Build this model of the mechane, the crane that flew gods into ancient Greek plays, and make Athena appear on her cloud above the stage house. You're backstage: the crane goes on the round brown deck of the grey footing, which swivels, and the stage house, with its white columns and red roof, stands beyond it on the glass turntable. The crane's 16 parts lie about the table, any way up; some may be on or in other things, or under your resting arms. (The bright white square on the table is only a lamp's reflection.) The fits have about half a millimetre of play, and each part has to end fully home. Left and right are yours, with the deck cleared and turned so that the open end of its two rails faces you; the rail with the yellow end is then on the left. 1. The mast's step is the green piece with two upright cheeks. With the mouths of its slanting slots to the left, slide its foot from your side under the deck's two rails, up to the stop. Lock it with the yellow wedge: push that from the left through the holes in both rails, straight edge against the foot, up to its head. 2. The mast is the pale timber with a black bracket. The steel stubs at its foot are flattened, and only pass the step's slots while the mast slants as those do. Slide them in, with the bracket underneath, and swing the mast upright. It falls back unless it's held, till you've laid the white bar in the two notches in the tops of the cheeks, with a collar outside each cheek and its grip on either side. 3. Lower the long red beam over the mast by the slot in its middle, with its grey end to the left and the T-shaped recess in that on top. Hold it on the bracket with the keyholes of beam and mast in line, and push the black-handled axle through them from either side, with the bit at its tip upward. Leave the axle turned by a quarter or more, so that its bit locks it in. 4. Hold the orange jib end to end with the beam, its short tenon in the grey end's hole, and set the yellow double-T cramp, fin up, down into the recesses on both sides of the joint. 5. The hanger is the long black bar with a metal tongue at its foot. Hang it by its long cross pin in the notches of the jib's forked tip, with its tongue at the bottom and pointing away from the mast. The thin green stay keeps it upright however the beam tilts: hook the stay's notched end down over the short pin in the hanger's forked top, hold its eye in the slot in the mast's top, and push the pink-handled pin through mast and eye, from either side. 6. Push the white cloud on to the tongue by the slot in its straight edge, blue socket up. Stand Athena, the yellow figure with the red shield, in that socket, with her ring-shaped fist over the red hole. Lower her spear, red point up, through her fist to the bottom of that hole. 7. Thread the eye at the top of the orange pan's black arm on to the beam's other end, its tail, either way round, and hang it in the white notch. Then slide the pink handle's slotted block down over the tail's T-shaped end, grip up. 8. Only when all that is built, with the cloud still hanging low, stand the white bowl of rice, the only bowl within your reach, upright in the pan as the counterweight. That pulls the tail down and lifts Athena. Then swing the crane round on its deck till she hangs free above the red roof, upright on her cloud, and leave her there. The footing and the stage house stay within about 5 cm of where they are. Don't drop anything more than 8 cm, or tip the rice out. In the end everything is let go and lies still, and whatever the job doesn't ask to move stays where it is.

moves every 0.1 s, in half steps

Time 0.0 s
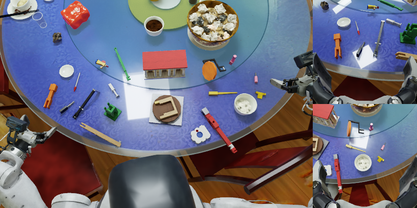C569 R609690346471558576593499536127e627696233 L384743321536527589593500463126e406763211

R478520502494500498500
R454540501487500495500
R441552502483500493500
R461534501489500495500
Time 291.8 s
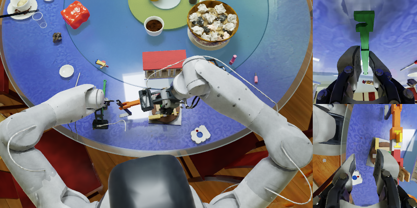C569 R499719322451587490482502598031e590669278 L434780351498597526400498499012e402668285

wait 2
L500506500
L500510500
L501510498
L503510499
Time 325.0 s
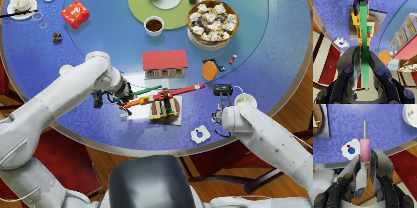C569 R562741323498592538600501502014e613667241 L476729340531595506482500598013e409651275

R439476464504494512490e497490481
R438476466504496510490e492484484 Le490510504
R441476469503496508490 Le487512505
R439476469503494510490
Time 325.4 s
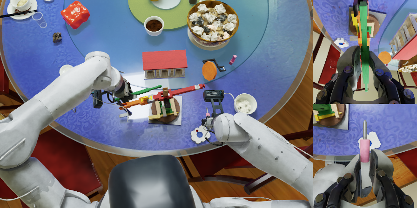C569 R549736316489591540599509505014e613666238 L475729340530595506482499598013e408652275

R439478471504494510490
R434480471504494510490e484478491
R434482471504494510490e477468488
R437482479505496509490
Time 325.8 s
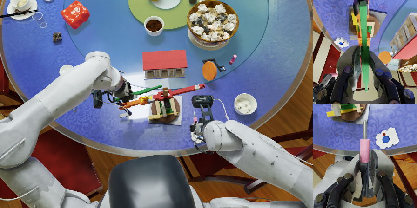C569 R536732310480589541598518508014e610662237 L476729340531595506482500598013e408652276

R434484482504496510490
R431486483504494512490
R428490486502494512490e462462502 Le490510503
R428492490502494512490e452454502 Le490510504
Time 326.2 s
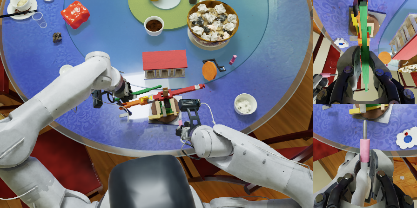C569 R521730307471586542596527512014e605658240 L475729340530595506482499598013e407653276

R441490497505496509490
R460492499504498506490
R465496496502498505490
R464496498501496507490e475482503
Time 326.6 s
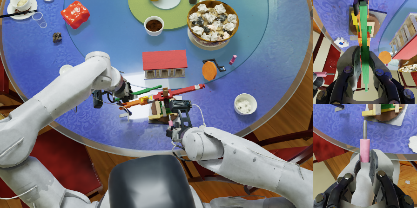C569 R512729306465583543594531515014e600654241 L476729340531595506482500598013e407653276

R466496499501496507490e474482500
R476494501
R478494500501500503490
R480496501
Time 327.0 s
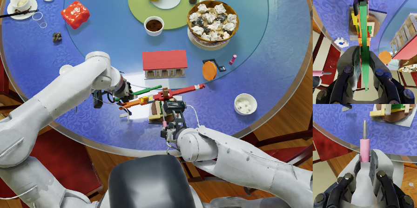C569 R507728306463582543593534516014e596651242 L476729340531595506482500598013e406653276

R484498502501498503490 Le492510503
R485496500 Le490510504
R485496500500498504490
R485496500
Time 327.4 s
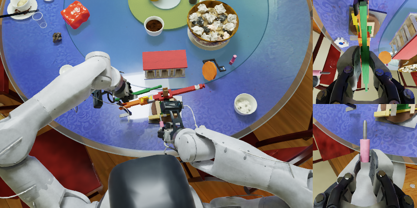C569 R504728306461581543592535517014e595650243 L476729340531595506482500598013e405655277

R489498500
R493498501
R497498503
R497498501
R497498501
R497498501
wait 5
L497502497
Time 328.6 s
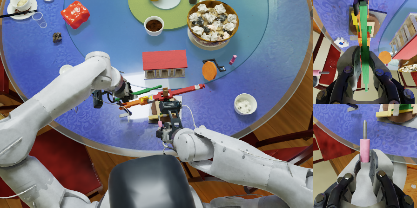C569 R503728306460581543592536517014e594650243 L475729340530595506482499598013e405655277

L496502494499498502490
L498502495
hold
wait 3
L501500498502500501490
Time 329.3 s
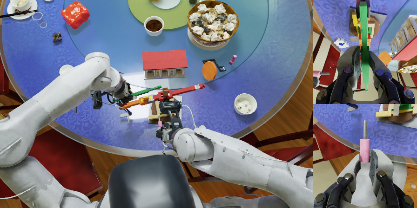C569 R503728306460581543592536517014e594650243 L475730339530595506481499598013e405655276

L503504499
L502506501
L502508501
L502510501
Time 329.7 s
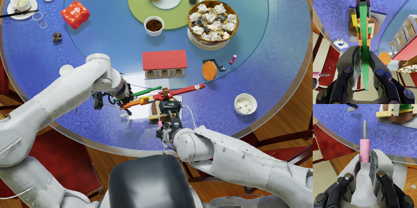C569 R503728306460581543592536517014e594650243 L475730339530595507481499598013e405655276

L504514500
L504514500
L503514499
L504514502
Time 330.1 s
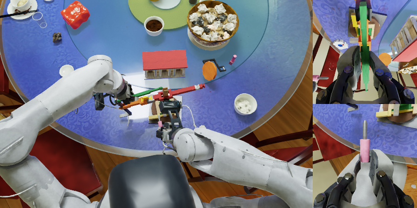C569 R503728306460581543592536517014e594650243 L476733339530595507481499598013e406655277

L504514502
L504512500
L504510500498500506490
L506508500499500508490
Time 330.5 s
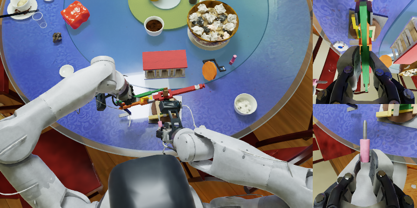C569 R503728306460581543592536517014e594650243 L477735339527596506481499598013e408655279

L507506503499500508490
L508506501498500510490
L508506501498500510490
L510504502499500508490
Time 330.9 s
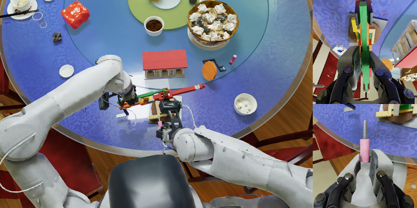C569 R503728306460581543592536517014e594650243 L479736339521598505481498598013e412654280

L506502502
hold
hold
hold
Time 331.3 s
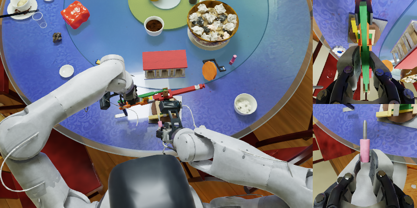C569 R503728306460581543592536517014e594650244 L479736340520598505481498598013e414654281

R510500528
R520500556
R522500557
R521502550497502503490
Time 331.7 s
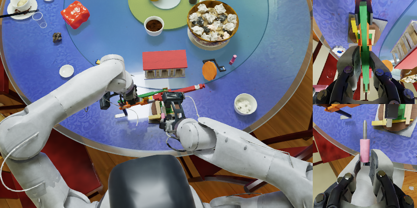C569 R506728315460581543592536518014e595651247 L479736340520598505481498598013e414654281

R518502546
R516502541
R513500531
R509500519
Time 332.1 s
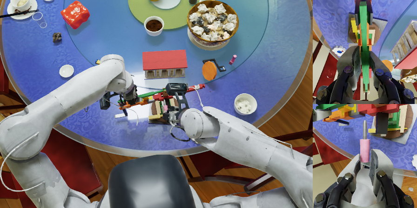C569 R509727322460581543591537517014e595653250 L479736340520598505481498598013e414654281

R508502516
R508502516
R508502516
R507502516
